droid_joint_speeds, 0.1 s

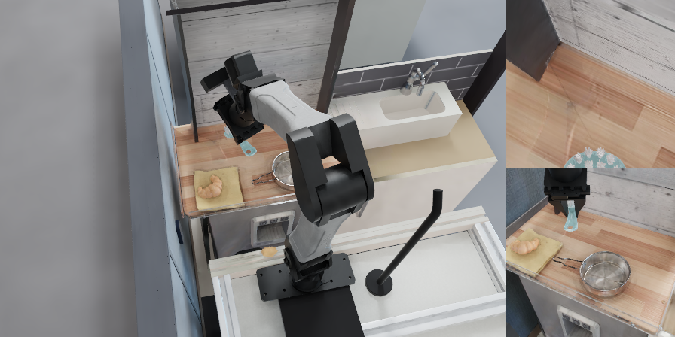R joints 12 87 59 -34 -8 -13, 317 78 82, 43 22 -87, 45 -89 -1, 16. Camera -252 167 903, 51 -11 -85, -19 -98 1

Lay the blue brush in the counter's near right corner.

[-0.48, -0.26, -0.20, -0.06, -0.09, -0.16, 1.00]
